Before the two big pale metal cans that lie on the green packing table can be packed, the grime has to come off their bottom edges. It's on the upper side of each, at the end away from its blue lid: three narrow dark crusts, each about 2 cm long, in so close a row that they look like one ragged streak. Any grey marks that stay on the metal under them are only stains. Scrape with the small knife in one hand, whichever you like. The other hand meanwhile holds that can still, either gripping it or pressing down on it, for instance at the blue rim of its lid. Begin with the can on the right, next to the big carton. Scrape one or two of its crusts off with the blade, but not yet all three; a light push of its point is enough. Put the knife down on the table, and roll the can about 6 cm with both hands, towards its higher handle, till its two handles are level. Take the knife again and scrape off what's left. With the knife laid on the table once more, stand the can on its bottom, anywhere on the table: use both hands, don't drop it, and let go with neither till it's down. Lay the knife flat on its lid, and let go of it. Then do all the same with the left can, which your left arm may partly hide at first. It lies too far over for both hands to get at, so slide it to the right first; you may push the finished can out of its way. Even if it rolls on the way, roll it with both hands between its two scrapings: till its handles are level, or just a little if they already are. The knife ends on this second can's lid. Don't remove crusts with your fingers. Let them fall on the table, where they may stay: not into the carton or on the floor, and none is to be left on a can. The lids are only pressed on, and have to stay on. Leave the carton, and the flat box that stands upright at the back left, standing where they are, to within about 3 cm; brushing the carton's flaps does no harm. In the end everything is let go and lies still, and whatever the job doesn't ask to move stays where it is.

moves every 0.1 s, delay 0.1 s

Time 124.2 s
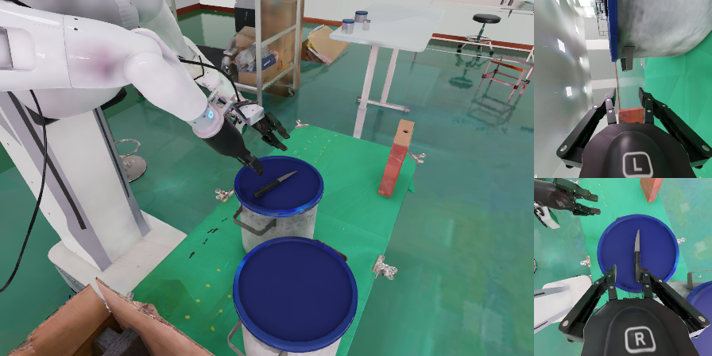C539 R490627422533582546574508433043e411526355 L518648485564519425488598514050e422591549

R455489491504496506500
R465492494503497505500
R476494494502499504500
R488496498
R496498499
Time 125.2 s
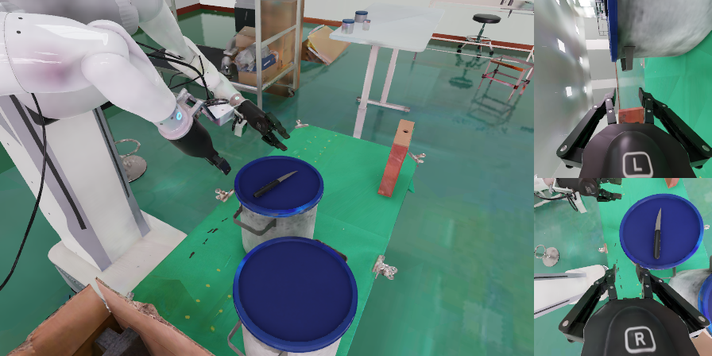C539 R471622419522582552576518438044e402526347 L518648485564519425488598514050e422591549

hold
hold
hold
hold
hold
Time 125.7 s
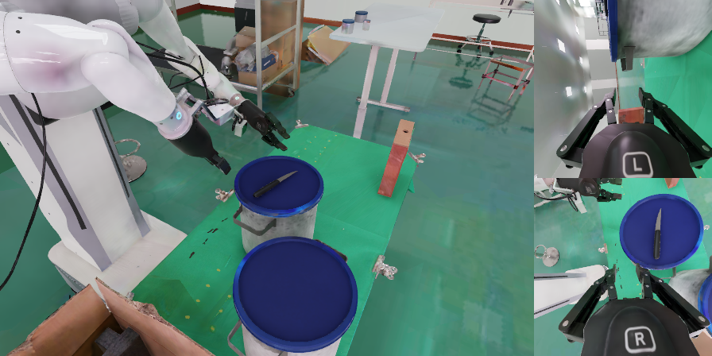C539 R471622419522582552576518438044e402526347 L518648485564519425488598514050e422591549

hold
hold
hold
hold
hold
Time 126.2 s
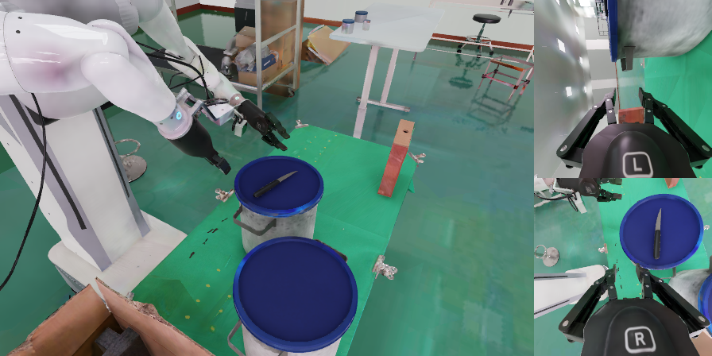C539 R471622419522582552576518438044e402526347 L518648485564519425488598514050e422591549

done
